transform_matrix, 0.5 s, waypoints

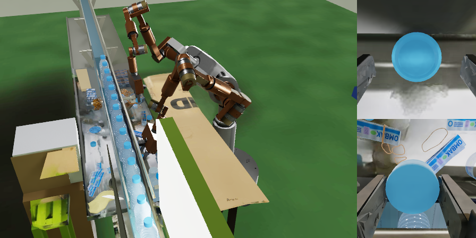R 617 -12 210, -5 6 -100, 10 99 6, 31. L 702 243 28, 44 -9 -89, -17 -99 1, 56. Base. Camera 1174 1590 1222, -37 -74 -56, -89 45 0
right matrix: -0.994 0.098 -0.052 0.617 0.095 0.993 0.065 -0.012 0.058 0.059 -0.997 0.210; gripper: 0.031
left matrix: 0.881 -0.170 0.442 0.702 -0.148 -0.985 -0.085 0.243 0.450 0.010 -0.893 0.028; gripper: 0.056
base: 0.000 0.000 0.000

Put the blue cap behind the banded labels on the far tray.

right matrix: -0.998 -0.013 0.054 0.713 -0.006 0.991 0.135 -0.021 -0.055 0.135 -0.989 0.323; gripper: 0.020
left matrix: 0.874 -0.172 0.455 0.708 -0.150 -0.985 -0.085 0.241 0.463 0.006 -0.887 0.023; gripper: 0.022
